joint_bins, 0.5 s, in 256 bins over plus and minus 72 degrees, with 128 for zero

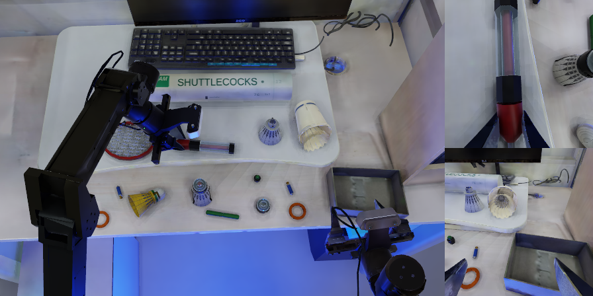R joints 4 2 0 -9 -2 0, 240 -272 123, 96 10 -24, 11 -99 1, 87. L joints -15 132 119 -71 28 80, 433 87 74, -8 -49 -87, -99 14 2, 24. Camera 14 5 909, 43 -2 -90, -5 -100 -1

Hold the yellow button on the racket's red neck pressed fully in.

123 165 155 120 95 132 199 123 121 130 126 129 134 0
